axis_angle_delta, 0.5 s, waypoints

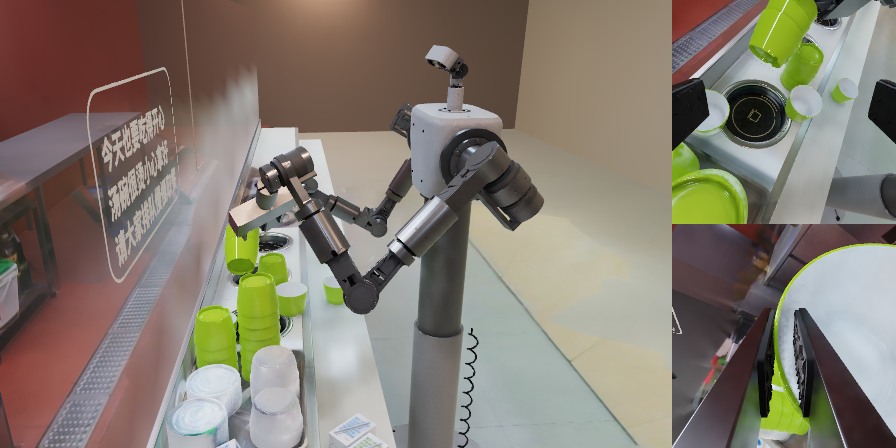R 616 -138 398, 71 67 -20, 19 -46 -87, 9. L 548 173 503, 11 -78 -62, -87 -38 32, 94. Camera 486 1497 989, -9 -93 -34, -99 10 0

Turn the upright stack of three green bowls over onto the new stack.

right position: -3.7 2.4 3.4; rotation: 1.00 0.08 0.00 36.4; gripper: 0.0
left position: -1.0 -6.6 4.0; rotation: -0.12 0.64 0.76 19.2
